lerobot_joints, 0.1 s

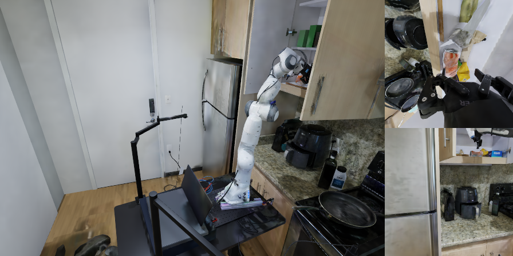R joints -36 5 61 -57 -46 99 118, 626 51 754, 72 -39 -57, 60 -6 80, 88. Camera -820 -911 1013, 38 83 -41, 91 -41 0
{"j1.pos": -36.0, "j2.pos": 5.0, "j3.pos": 61.4, "j4.pos": -57.1, "j5.pos": -46.3, "j6.pos": 99.2, "j7.pos": 117.7, "grip.pos": 100}

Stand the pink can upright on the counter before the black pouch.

{"j1.pos": -25.2, "j2.pos": 13.6, "j3.pos": 61.5, "j4.pos": -48.1, "j5.pos": -58.0, "j6.pos": 89.4, "j7.pos": 117.2, "grip.pos": 100}
